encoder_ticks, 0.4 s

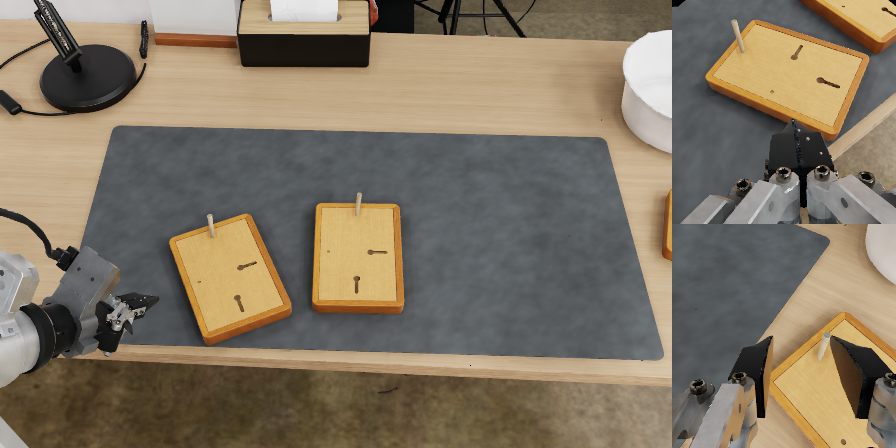R joints 27 29 -72 57 73 -19 -39, 694 -452 97, 63 39 -67, 52 -86 0, 40. L joints -11 -7 57 -113 -80 27 4, 526 244 101, 63 -44 -64, -57 -82 0, 0. Camera 78 17 841, 61 2 -79, 3 -100 0
2355,2377,1231,2694,2879,1827,1602,40,1919,1974,2693,764,1137,2358,2098,0

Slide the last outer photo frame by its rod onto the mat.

2354,2387,1228,2660,2876,1830,1592,40,1892,1974,2721,764,1136,2355,2098,0
